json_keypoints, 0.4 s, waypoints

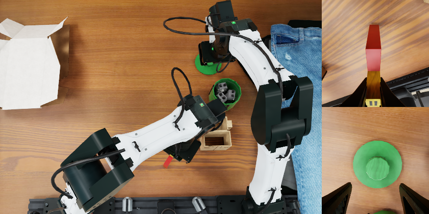R 471 -160 72, 26 2 -97, 12 -99 1, 61. L 154 -22 79, -21 14 -97, -57 -82 0, 14. Camera 29 35 866, 32 -3 -95, -1 -100 2
{"right": {"points": [440.0, -162.2, 187.9, 466.2, -119.3, 71.6, 476.0, -200.2, 72.5]}, "left": {"points": [178.1, -38.3, 195.6, 143.9, -35.4, 79.5, 163.2, -7.8, 79.3]}}

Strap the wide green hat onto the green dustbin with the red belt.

{"right": {"points": [459.1, -172.2, 158.3, 485.9, -124.2, 43.9, 498.7, -205.7, 42.5]}, "left": {"points": [178.1, -38.2, 195.7, 145.7, -32.5, 79.5, 161.1, -10.5, 79.4]}}
